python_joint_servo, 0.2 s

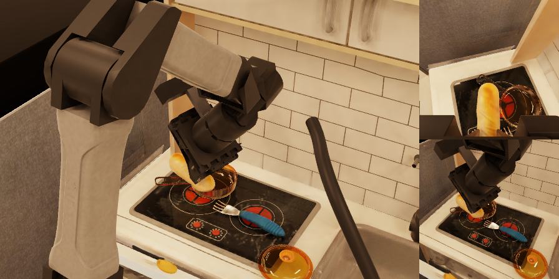R joints -4 104 66 -38 -39 -73, 358 50 90, 22 62 -75, 96 -29 4, 20. Camera -337 -393 743, 70 43 -57, 52 -85 0
arm.servo_j([-0.070, 1.822, 1.144, -0.666, -0.687, -1.280])
arm.gripper.move(0.020)

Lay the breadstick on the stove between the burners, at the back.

arm.servo_j([-0.121, 1.898, 1.201, -0.574, -0.631, -1.065])
arm.gripper.move(0.000)
